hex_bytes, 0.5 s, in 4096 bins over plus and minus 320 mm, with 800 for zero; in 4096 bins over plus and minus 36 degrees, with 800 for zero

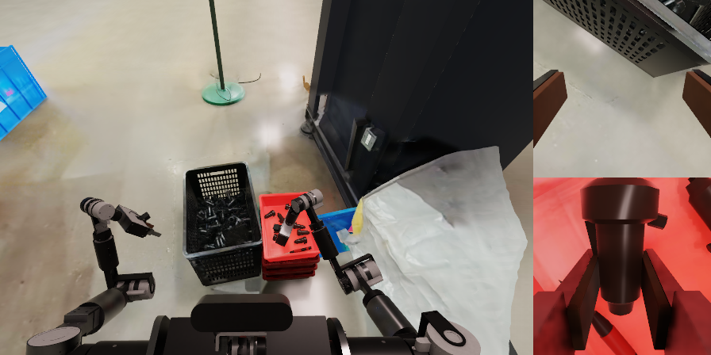R 69 1114 616, -16 99 6, 36 0 93, 20. L -478 1011 602, 42 89 20, 70 -18 -70, 61. Camera 1415, 0 75 67, 100 0 0

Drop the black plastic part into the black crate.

8BD8026758B5992657FFF7FD7FC8008008008002E9
